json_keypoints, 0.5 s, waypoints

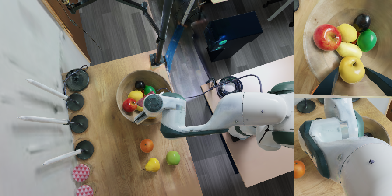R 524 -253 95, 1 1 -100, -95 -30 -1, 83. Camera 580 -165 1107, -6 -17 -98, -95 32 0
{"arm": {"points": [523.4, -253.5, 214.5, 573.8, -237.2, 95.1, 475.0, -268.0, 94.0]}}

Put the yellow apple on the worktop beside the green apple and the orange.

{"arm": {"points": [527.8, -259.2, 207.7, 571.8, -244.2, 87.8, 484.6, -273.9, 87.5]}}
